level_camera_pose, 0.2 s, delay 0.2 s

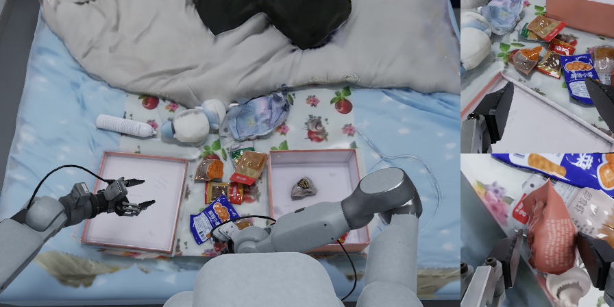R -14 1327 258, -18 96 19, 61 -4 79, 52. L -243 1123 369, 67 63 40, 51 0 -86, 65. Camera 1365, -1 92 40, 100 1 0
R496832315482596519561496579052 L439781342567563540551500414065

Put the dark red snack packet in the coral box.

R497832315482596520561495579038 L439781342567563540551500414066
